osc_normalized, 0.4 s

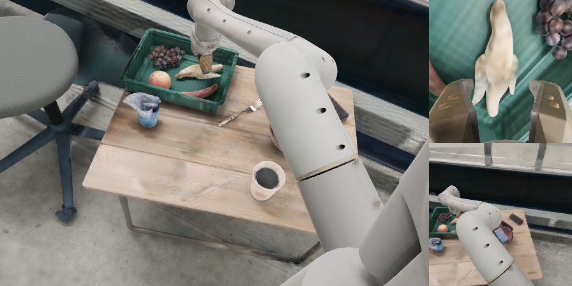R 807 272 64, 23 7 -97, 79 57 23, 84. Camera -64 182 859, 57 -1 -82, 16 -98 12

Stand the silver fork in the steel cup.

[-0.029, -0.029, 0.069, 0.009, 0.042, 0.016, -0.12]
